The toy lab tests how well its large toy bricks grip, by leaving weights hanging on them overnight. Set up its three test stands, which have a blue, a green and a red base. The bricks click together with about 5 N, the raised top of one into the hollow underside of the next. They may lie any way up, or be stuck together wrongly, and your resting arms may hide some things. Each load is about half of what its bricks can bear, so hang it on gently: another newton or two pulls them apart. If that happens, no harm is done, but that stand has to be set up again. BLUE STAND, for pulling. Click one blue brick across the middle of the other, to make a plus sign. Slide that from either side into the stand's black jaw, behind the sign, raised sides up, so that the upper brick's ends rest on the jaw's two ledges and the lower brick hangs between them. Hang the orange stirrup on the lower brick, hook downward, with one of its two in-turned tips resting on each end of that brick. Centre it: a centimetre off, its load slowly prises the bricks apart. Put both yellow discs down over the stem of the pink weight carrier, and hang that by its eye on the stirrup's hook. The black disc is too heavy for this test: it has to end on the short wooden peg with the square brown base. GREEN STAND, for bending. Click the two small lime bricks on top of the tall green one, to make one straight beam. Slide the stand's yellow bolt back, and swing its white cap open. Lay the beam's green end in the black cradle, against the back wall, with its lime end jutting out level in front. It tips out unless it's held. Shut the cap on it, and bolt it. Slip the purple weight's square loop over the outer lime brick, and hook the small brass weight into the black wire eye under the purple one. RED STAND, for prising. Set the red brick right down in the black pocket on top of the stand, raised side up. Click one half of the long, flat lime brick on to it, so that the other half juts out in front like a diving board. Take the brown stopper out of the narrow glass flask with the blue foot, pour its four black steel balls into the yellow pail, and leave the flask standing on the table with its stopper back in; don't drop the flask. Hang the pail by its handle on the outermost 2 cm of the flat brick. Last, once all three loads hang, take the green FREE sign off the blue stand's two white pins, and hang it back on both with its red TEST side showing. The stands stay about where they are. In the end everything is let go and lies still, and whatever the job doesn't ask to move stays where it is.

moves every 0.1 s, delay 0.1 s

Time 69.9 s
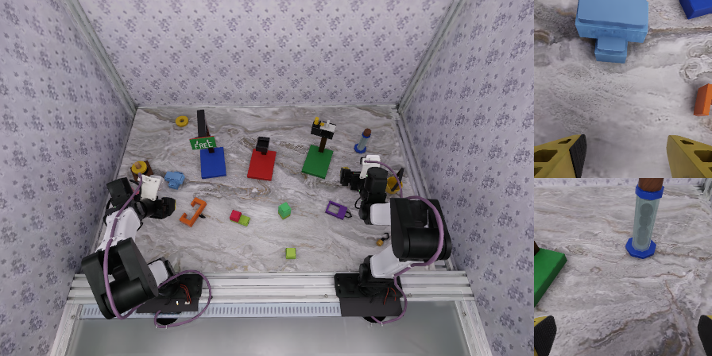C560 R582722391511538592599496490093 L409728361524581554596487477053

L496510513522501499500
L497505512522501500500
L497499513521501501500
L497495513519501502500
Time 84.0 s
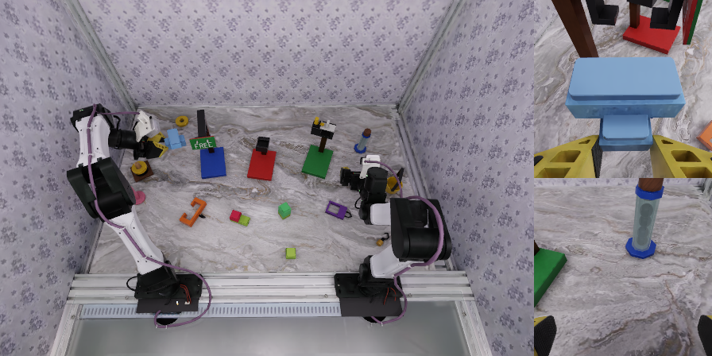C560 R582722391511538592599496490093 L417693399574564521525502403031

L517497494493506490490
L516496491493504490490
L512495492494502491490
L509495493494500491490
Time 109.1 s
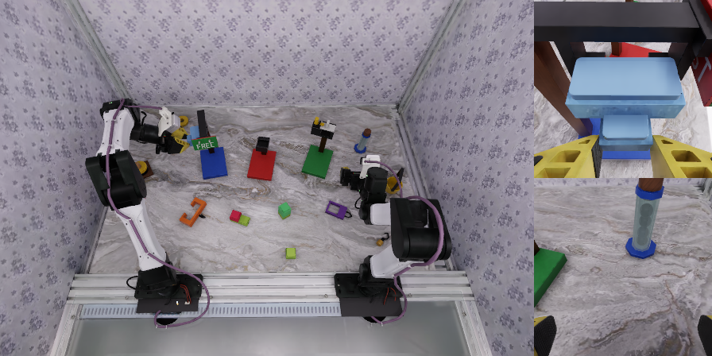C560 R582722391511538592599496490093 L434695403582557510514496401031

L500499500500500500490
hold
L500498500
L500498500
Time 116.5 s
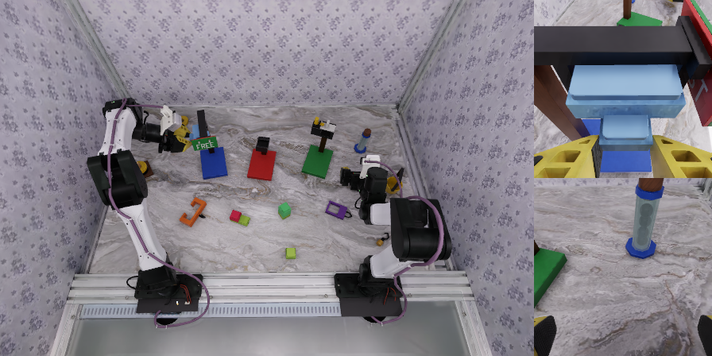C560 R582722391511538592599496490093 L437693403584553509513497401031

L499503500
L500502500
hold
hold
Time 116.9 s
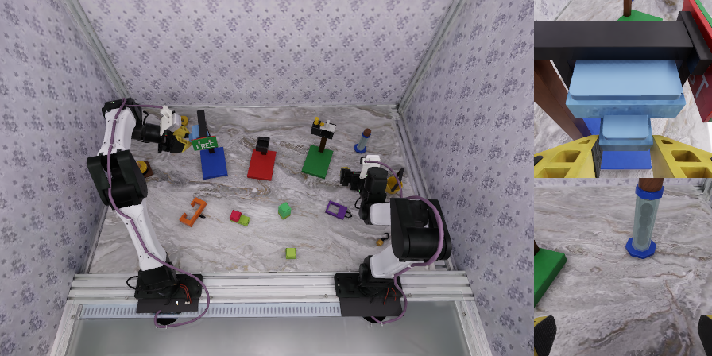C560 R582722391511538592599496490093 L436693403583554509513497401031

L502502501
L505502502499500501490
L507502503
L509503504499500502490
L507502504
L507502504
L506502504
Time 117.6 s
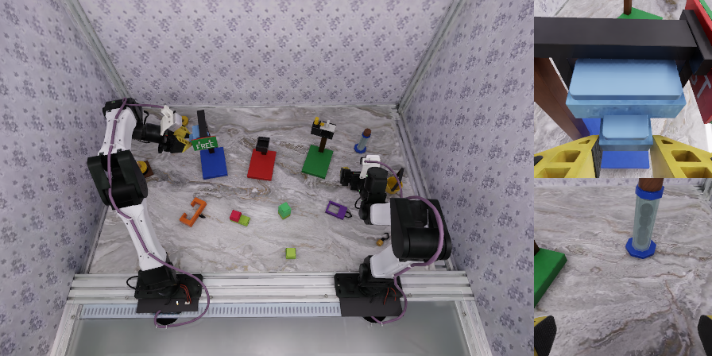C560 R582722391511538592599496490093 L436694403583555509514495401031

L505502503
L505502504
L505502503
L505502504
L505502503
L505502503
L505502504
L505502503
L505502504
L505502503
L505502503
L505502503
L505502503
L505502503
L504502503
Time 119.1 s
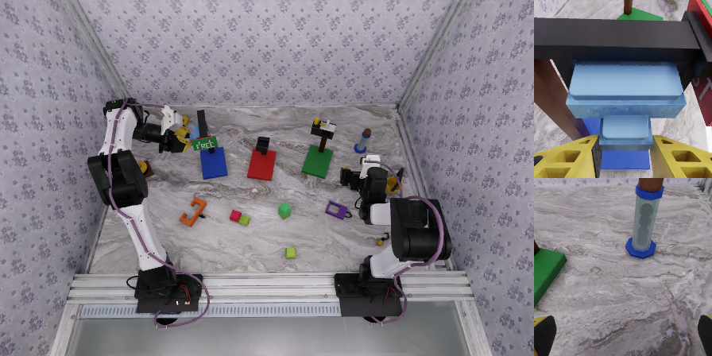C560 R582722391511538592599496490093 L437694404583555509514495401031

L503501502
L501501501
hold
hold
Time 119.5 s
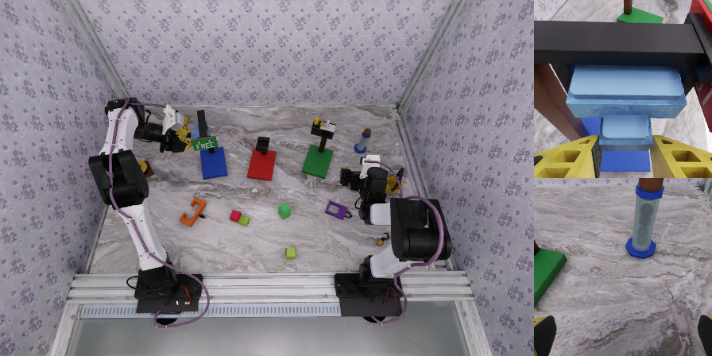C560 R582722391511538592599496490093 L438694404583555508514494401031

hold
hold
hold
L500500500500500500490
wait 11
L502497499
L503495499502501500490
L504492498
L505490497503501501490
L506487496504502501490
L506485496504502501490
L506483494504501500490
L505482494503501500490
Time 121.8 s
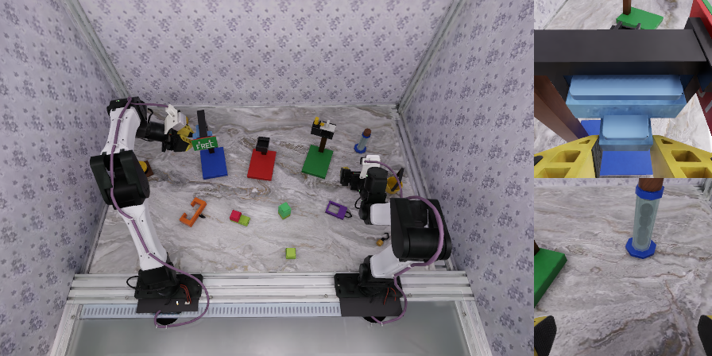C560 R582722391511538592599496490093 L439694404583556508512497401031

L506483494503500500490
L507483494503499500490
L508483494503499500490
L508483495504498501490
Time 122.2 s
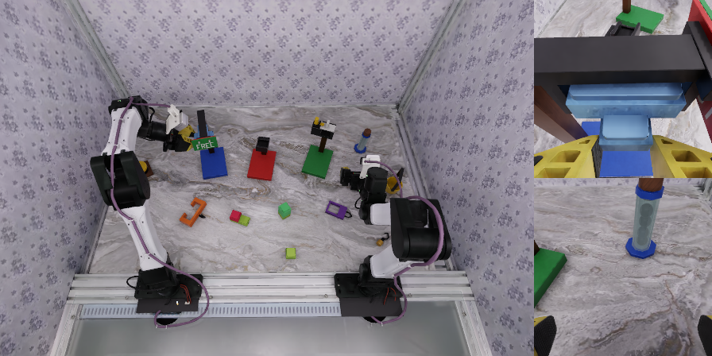C560 R582722391511538592599496490093 L440693404581557509512499401031

L508484496504498500490
L508485496503498500490
L506484496
L505485495
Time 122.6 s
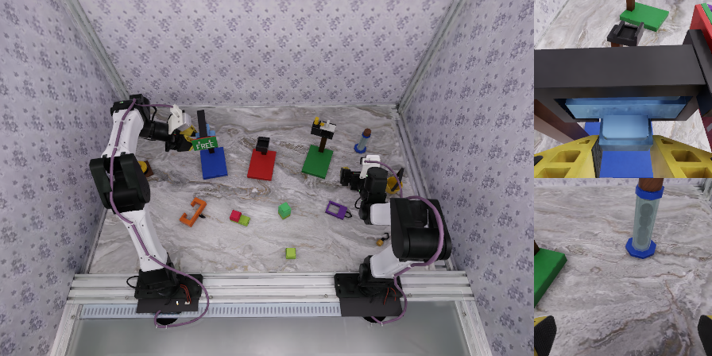C560 R582722391511538592599496490093 L442693404580559512514501401031

L502488495
L499490496500499498490
L498492496
L497494497499499498490
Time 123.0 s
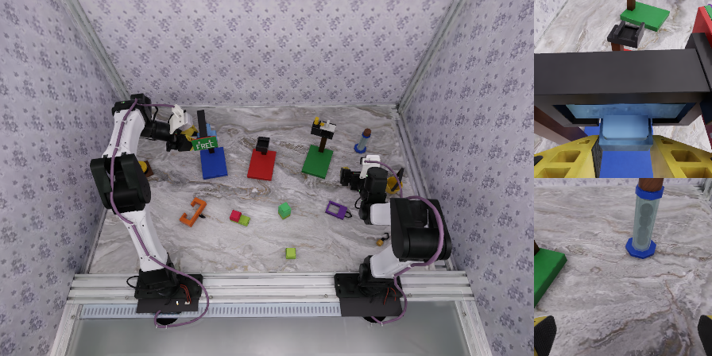C560 R582722391511538592599496490093 L442693404579559512514501401031

L496497497499498497490
L495499498498498497490
L495501499497498497490
L494501499497498498490
L495501499497498498490
L495501499497499498490
L495501499497499498490
L495501499497499498490
L495501499497499498490
L495501499497499498490
L495501499497499498490
L496501498498499498490
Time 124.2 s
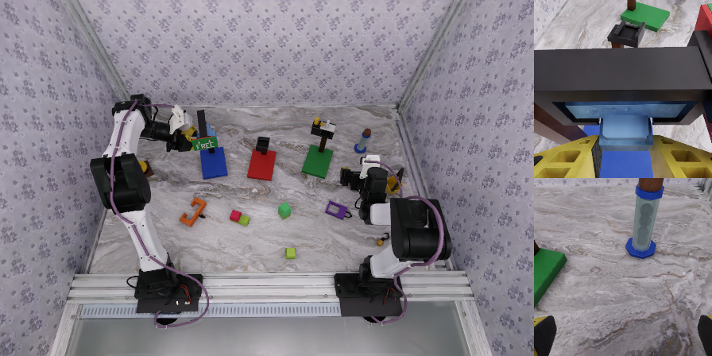C560 R582722391511538592599496490093 L442693405580559512515500401031

L497500498
L499501498
L499501498
L499501498
L499501498
L499501498
L499501498
hold
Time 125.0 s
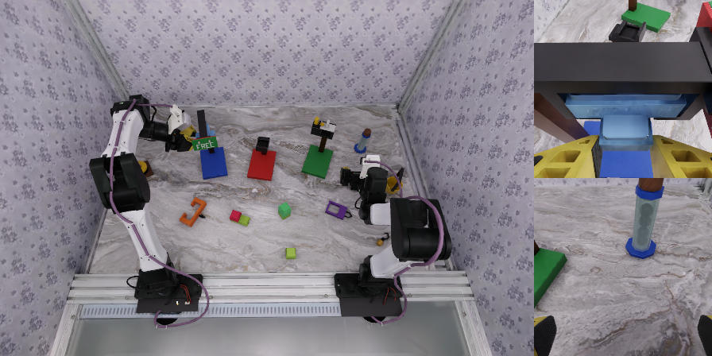C560 R582722391511538592599496490093 L441693404580558512516499401031

hold
hold
hold
hold
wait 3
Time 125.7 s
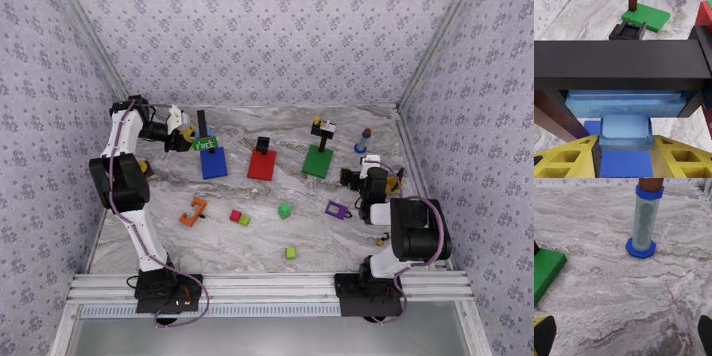C560 R582722391511538592599496490093 L441693404580558512516499401031

hold
L501501499499500500514
L501501500499500500509
L501500500499500500505
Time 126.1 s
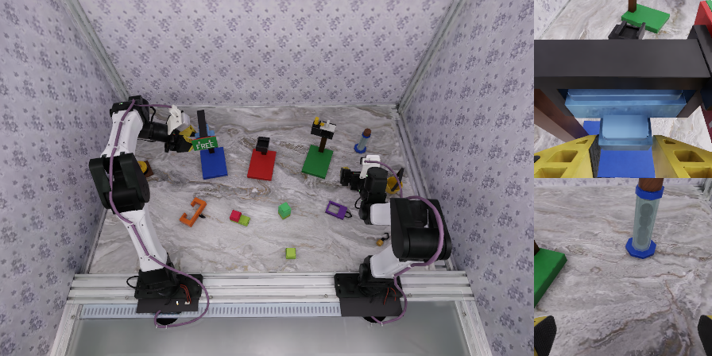C560 R582722391511538592599496490093 L441694404581558512516498401041

hold
L501497500
L501497500
L501497501
L501497501
L500497501
L501496501
L501497501
L501497501
L500497501
L501497501
L501497501
L500497501
L500497501
L501496501
L501497501
L500497501
L500497501
L501497501
L501497501
L501497501
L501497501
L500497501
L500497501
L500497501
L501497501
L501497501
L500497501
L500497501
L500497501
L501497501
L500494500
L500491499502501500500
L492491499
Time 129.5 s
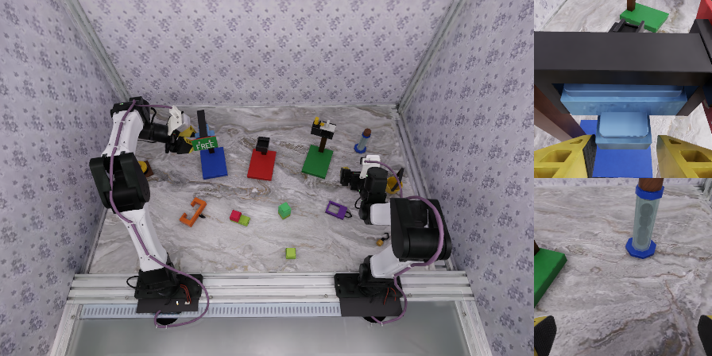C560 R582722391511538592599496490093 L441695404581558511516496401040

L483492500
L478492500
L478495498
L488490492502501501538
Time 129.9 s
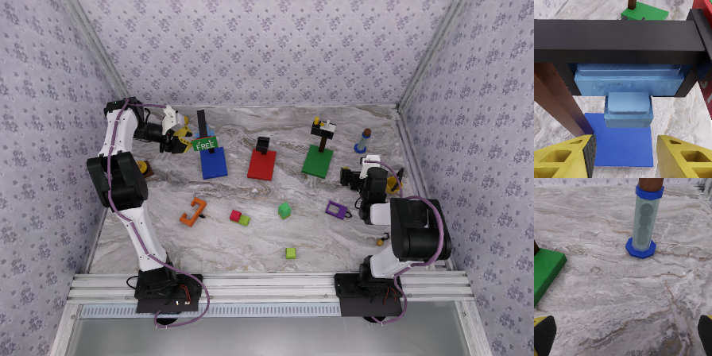C560 R582722391511538592599496490093 L435694403581558512516497401040

L498484489503501501538
L498483487503500502520
L495482486504499503500
L491479483505495505500
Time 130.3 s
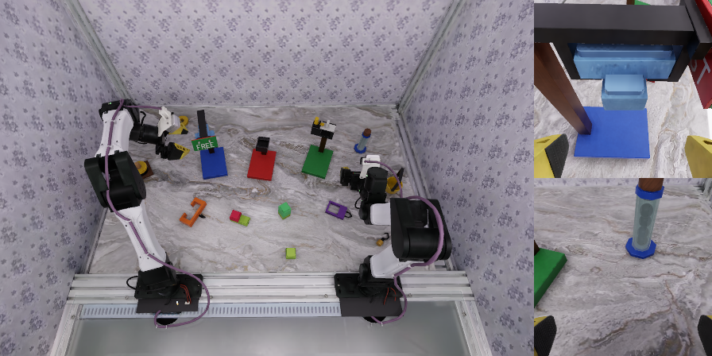C560 R582722391511538592599496490093 L433694402581557511516495401078

L488476483506492507500
L486475478507490510500
L485476476507488512500
L484482471506485512500
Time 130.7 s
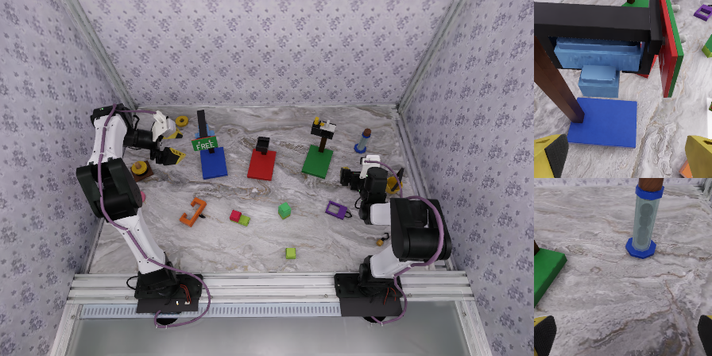C560 R582722391511538592599496490093 L430690393577561516524496403078

L484486469506484513500
L484492469506483513500
L483495471506482513500
L483500476506482512500
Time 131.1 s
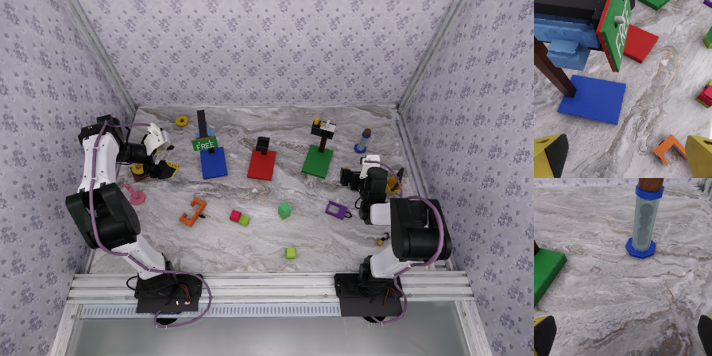C560 R582722391511538592599496490093 L427689379568568527538499407078

L483503481507482512500
L483505488507482511500
L482506493507482511500
L478507502508481511500
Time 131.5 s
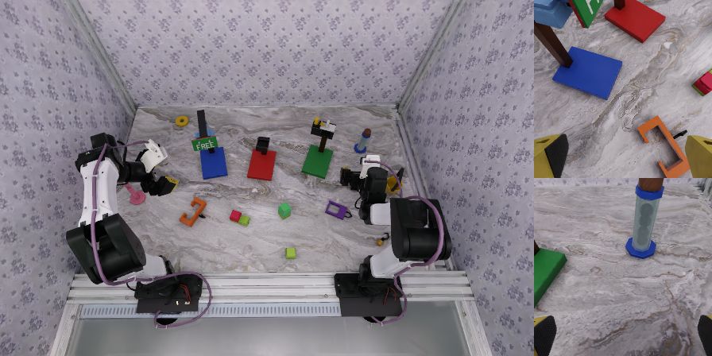C560 R582722391511538592599496490093 L424693369559573536551501414078

L475509507509480511500
L476508518510480511500
L477506527511481511500
L475504539511482509500
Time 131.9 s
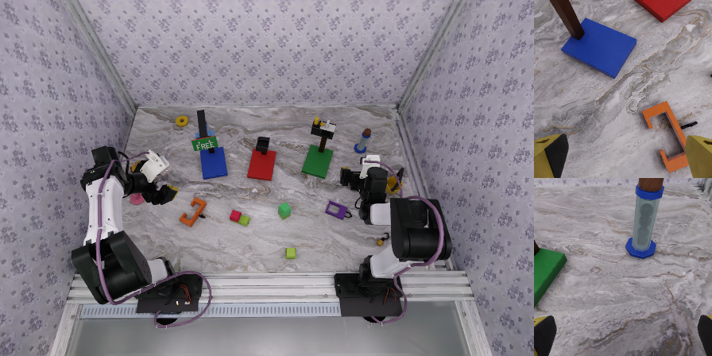C560 R582722391511538592599496490093 L420700368549576543563503423078

L474505547511483508500
L478501543510486507500
L478495547511487506500
L479485551514488506500
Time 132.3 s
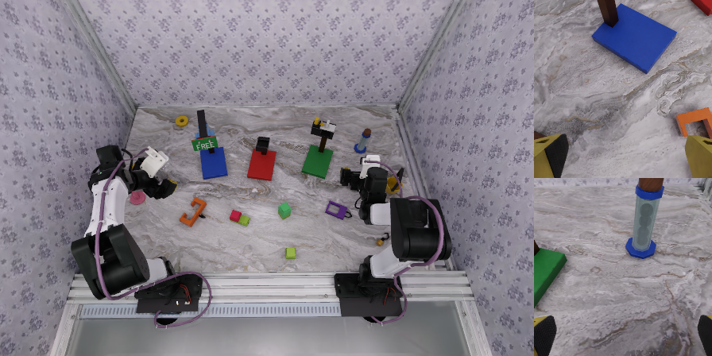C560 R582722391511538592599496490093 L414705377538577551574507433078

L480480551515489506500
L480479557516489506500
L479477562517488506500
L482476555517490506500
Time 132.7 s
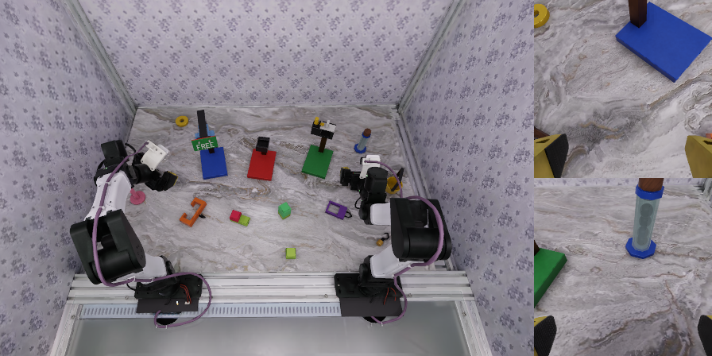C560 R582722391511538592599496490093 L411709387534576555579509439078

L482478556517488505500
L483477559518487504500
L485475554518489504500
L485477556519488504500
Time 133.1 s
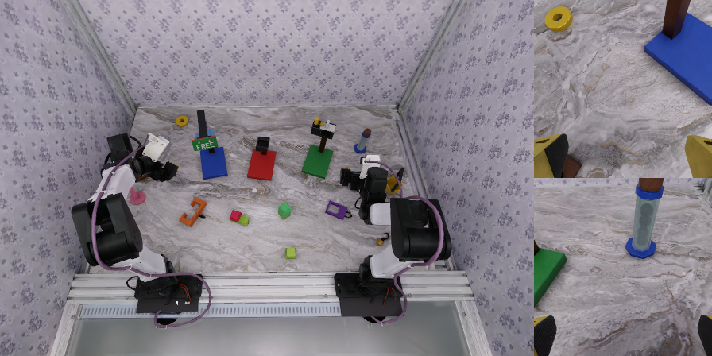C560 R582722391511538592599496490093 L408712397529575560584511446078

L485477559520487503500
L487475554519489503500
L488475557520488502500
L488473561522487501500
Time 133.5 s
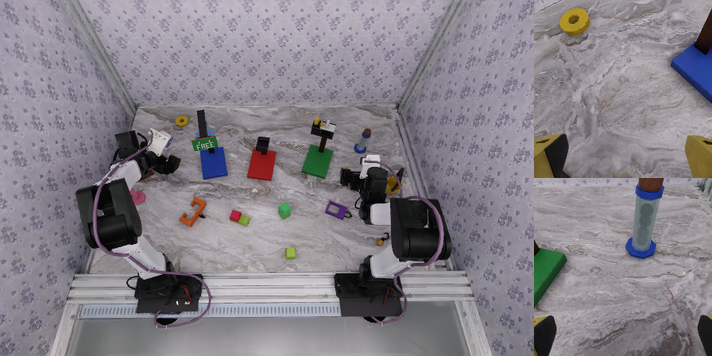C560 R582722391511538592599496490093 L407717406524572565588511454078

L489470556521488502500
L490473556522487500500
L491472557523486499500
L493474562525485498500
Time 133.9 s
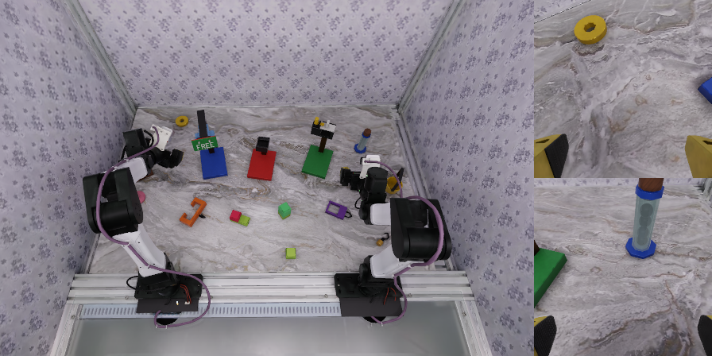C560 R582722391511538592599496490093 L406721416520568571592512463078

L495475563526484496500
L496473560527484495500
L496469559529484494500
L497467555530484494500
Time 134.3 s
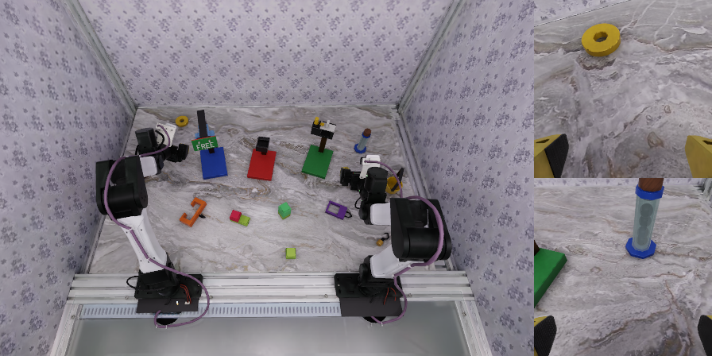C560 R582722391511538592599496490093 L407729427515561578596508475078

L499466552530485493500
L498465547529486493500
L495464543528486493500
L492462539525488495500
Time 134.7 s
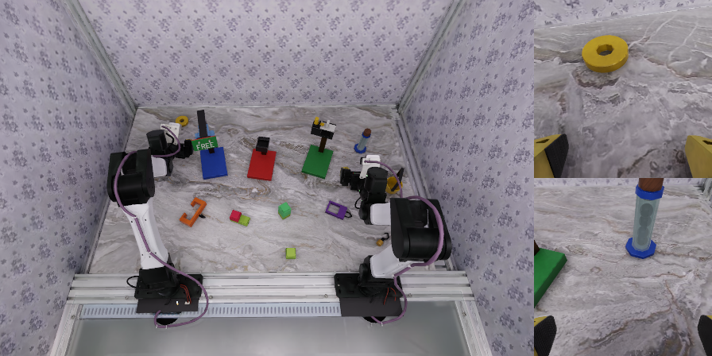C560 R582722391511538592599496490093 L409735436511552585599503485078

L490462535523489496500
L492460530521491498500
L494463525518493499500
L496466521515495500500
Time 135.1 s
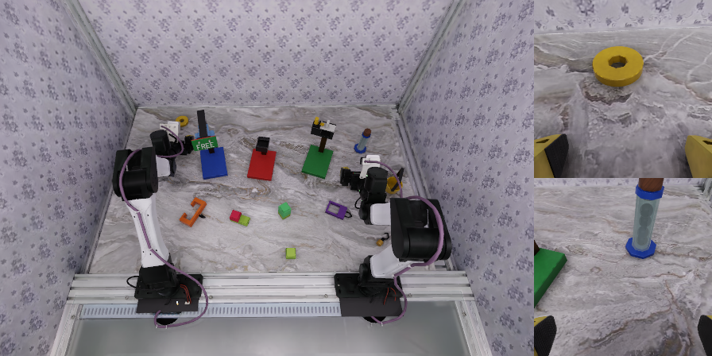C560 R582722391511538592599496490093 L407736440508547588600500491078

L497469520513496501500
L497472519512496501500
L497475518511496501500
L497479517510496501500
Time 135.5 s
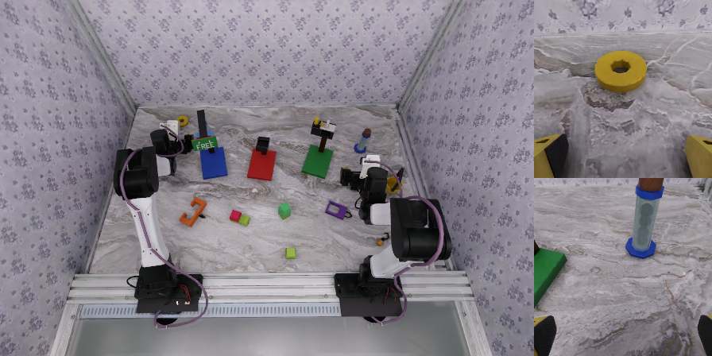C560 R582722391511538592599496490093 L407736442508546588600500492078

L498478516510496501500
L497476515510496501500
L498474515511496501500
L498473515511496501500
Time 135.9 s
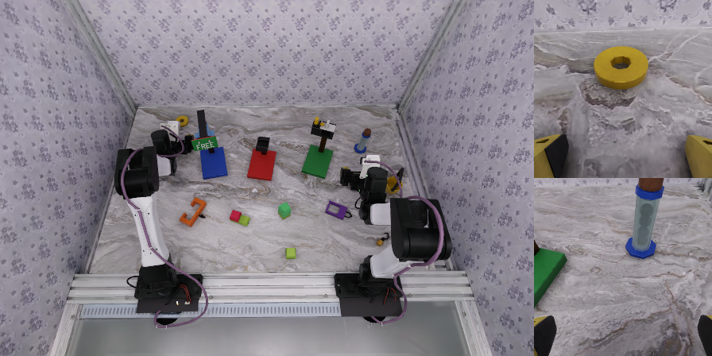C560 R582722391511538592599496490093 L407738442507547588600500492078

L498473515511496501500
L498472515511496501500
L498472515511496501500
L498472515511496501500
L498473515511496501500
L498473515511496501500
L498474513510497501500
L498477512510497500500
L498477511509497500500
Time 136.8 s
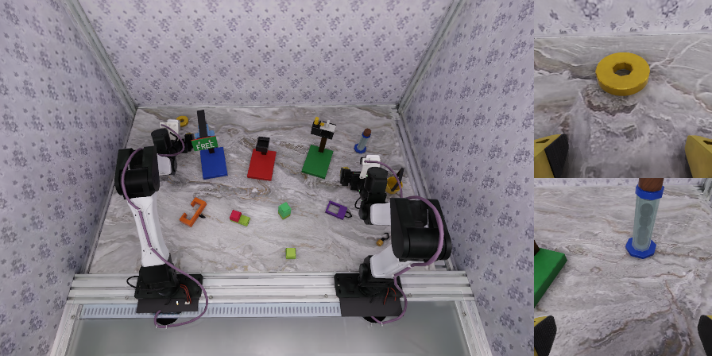C560 R582722391511538592599496490093 L407736443506546589600500493078

L498477511509497501500
L499477511509497501500
L499477511509498501500
L499477511509498501500
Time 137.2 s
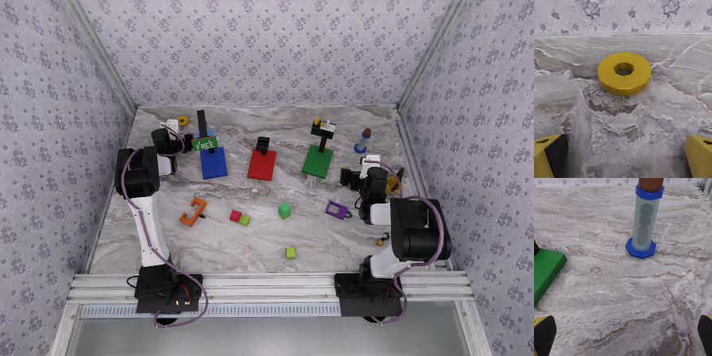C560 R582722391511538592599496490093 L407736443506546589600500494078

L499477511509498501500
L499477511509498501500
L499477511509498501500
L499477511509498501500
L499479510509498501500
L500483508508499500500
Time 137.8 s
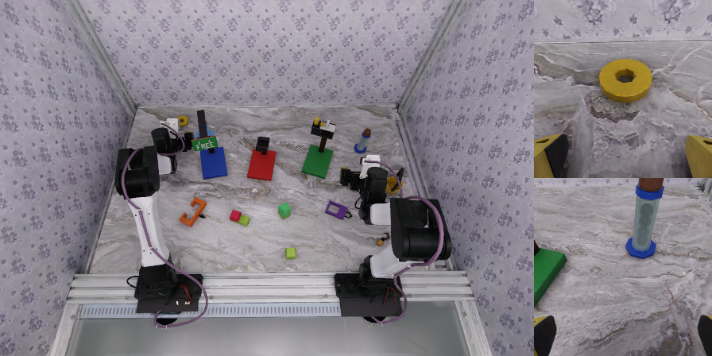C560 R582722391511538592599496490093 L406734445505543590600501495078

L500487505506499500500
L499491503504499500500
L499493503503499500500
L500493503503500500500
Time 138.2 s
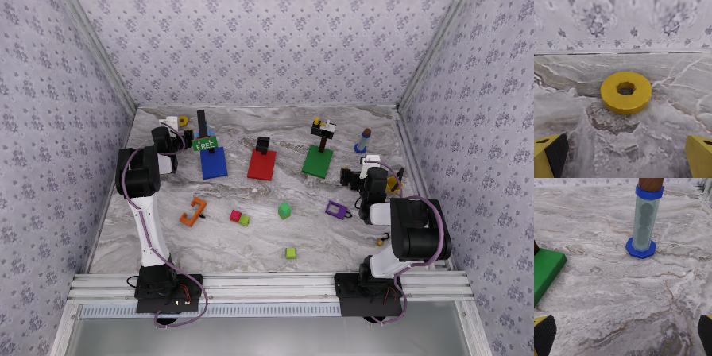C560 R582722391511538592599496490093 L406733445504541591600501495078

L500493502503500500500
L500494502503500500500
L500494502503500500500
L500494502503500500500
L500494502503500500500
L500494502503500500500
L500494502
L500496501
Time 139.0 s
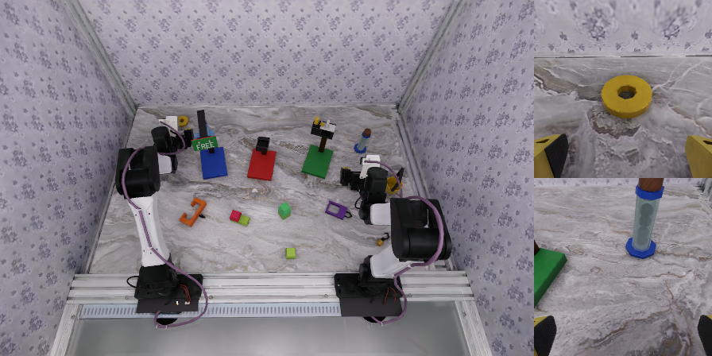C560 R582722391511538592599496490093 L406731446504539592600501496078

L500498501
L500501507
L501503512
L501504515500499499500
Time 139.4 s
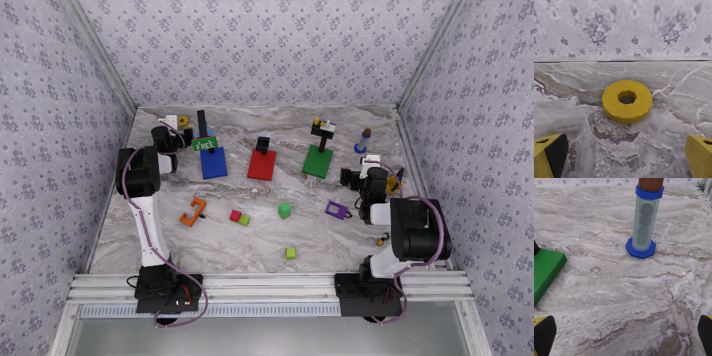C560 R582722391511538592599496490093 L406731447504538592600501496078

L501507509
L500509506
L499511505497499499500
L499512507497499499500
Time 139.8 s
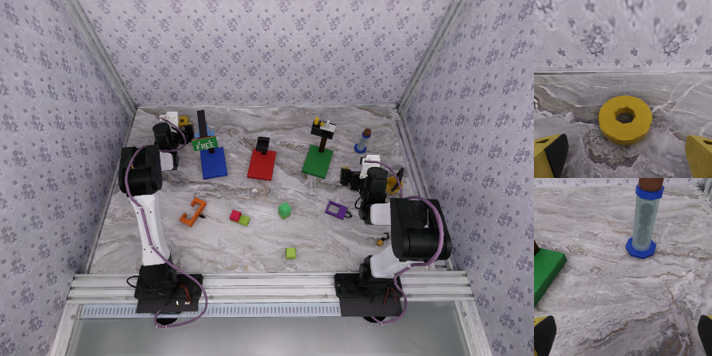C560 R582722391511538592599496490093 L407730451504535594600500496078

L499513506496499499500
L500513506495499499500
L500513504495499499500
L501513501495499499500
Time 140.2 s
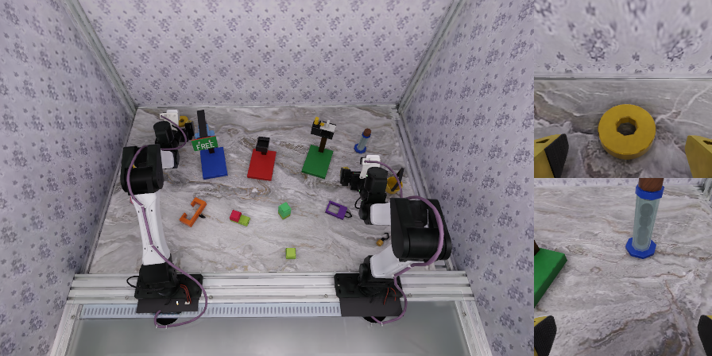C560 R582722391511538592599496490093 L406730455503534594600500496078

L500514498494499499500
L500515497494499499500
L500514497495499499500
L500513497495500499500
